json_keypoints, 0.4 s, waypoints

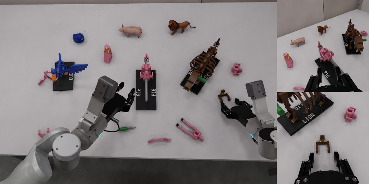R 467 -328 31, 74 17 -65, 22 -98 0, 46. L 468 28 175, 78 -50 -38, -54 -84 1, 31. Camera 156 -5 848, 41 0 -91, -3 -100 -1
{"right": {"points": [378.2, -347.9, 109.0, 459.8, -295.4, 30.9, 474.3, -360.1, 30.8]}, "left": {"points": [374.5, 88.2, 220.5, 453.8, 6.4, 175.1, 481.5, 49.7, 174.6]}}

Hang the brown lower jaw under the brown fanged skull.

{"right": {"points": [392.3, -343.7, 95.8, 473.8, -290.6, 17.9, 488.6, -356.2, 17.7]}, "left": {"points": [374.4, 88.2, 220.6, 453.6, 6.1, 175.2, 481.6, 49.8, 174.6]}}
